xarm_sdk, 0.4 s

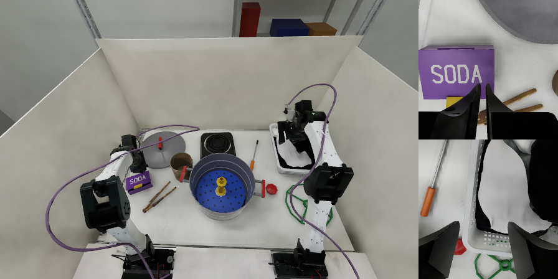R 506 -332 198, 48 4 -87, 11 -99 1, 64. L 373 416 104, 39 17 -91, 41 -91 1, 6. Camera -75 35 873, 65 4 -76, 3 -100 -2
right.set_servo_cartesian([505.6, -332.0, 198.4, 179.5, -29.1, 6.4])
right.set_gripper_position(638)
left.set_servo_cartesian([373.2, 416.3, 103.6, 179.5, -25.0, 24.5])
left.set_gripper_position(55)

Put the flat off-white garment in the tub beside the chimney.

right.set_servo_cartesian([506.2, -354.7, 190.1, 180.2, -27.5, 3.9])
right.set_gripper_position(641)
left.set_servo_cartesian([371.0, 416.9, 106.7, 179.8, -27.0, 24.9])
left.set_gripper_position(53)
